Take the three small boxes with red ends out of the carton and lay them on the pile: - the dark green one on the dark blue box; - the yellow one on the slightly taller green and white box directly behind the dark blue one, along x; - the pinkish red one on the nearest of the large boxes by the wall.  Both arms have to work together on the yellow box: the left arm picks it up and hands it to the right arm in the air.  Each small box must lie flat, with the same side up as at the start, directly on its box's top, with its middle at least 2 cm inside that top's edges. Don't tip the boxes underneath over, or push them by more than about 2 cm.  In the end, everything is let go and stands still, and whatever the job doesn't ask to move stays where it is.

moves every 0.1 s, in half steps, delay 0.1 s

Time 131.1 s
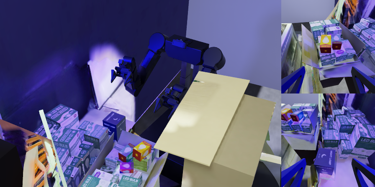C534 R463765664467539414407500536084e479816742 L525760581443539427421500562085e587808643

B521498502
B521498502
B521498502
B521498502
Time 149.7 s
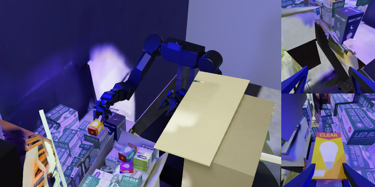C534 R436799609466550420408500539037e466806717 L532811655423543453448501586074e636827673

L516520516504500495500
L516520516504500495500
L513516515
L516520516
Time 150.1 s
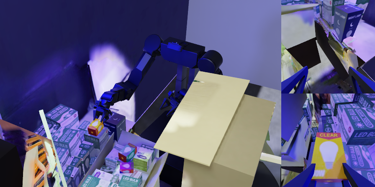C534 R436799609466550420408500539037e466806717 L534813657423543453448501586074e640826675

L512516514
L507512510
L505508507
L505508507
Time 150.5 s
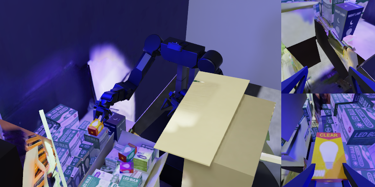C534 R436799609466550420408500539037e466806717 L535814658423544453448501586074e641825676

L505508507
L505508507
L505506507
L502504503
L501504502
hold
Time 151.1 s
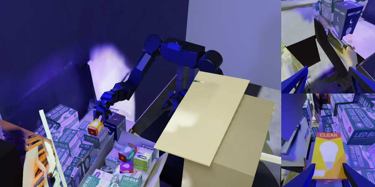C534 R436799609466550420408500539037e466806717 L536815658424545454448501586074e642825677

hold
R500502500501500502538
R500502500500500500538
R500502500500500500526
R499500498500500500506
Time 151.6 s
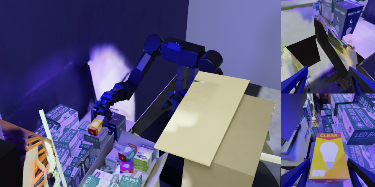C534 R436799609467550420408500539071e466806717 L536815658424545454448501586074e642825677

hold
hold
hold
R507456514498502501500
R515414531498506501500
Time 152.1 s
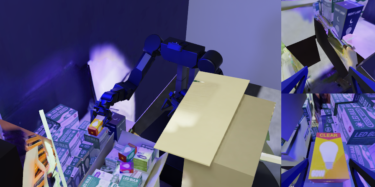C534 R436799609467552421408501540074e466806717 L536815658424545454448501586074e642825677

R518374522487516509500
R510366508481526515500
R523388491482528510500
R530406484484528509500
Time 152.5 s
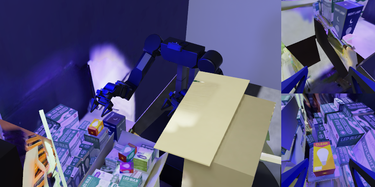C534 R436782614451547426416499555074e466804713 L536815658424545454448501586074e642825677

R524444486490514507500
R513472491495500503500
R501492502
R498494504
